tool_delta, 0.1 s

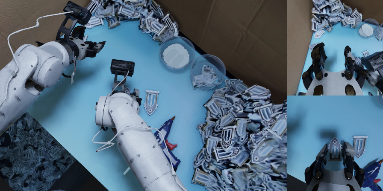R -56 996 317, 4 87 48, 99 2 -12, 48. L -154 871 455, 40 66 63, 87 -6 -49, 60. Camera 1022, 0 95 30, 100 0 0

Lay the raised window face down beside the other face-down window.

R500500506498500499457 L503498501502500502500
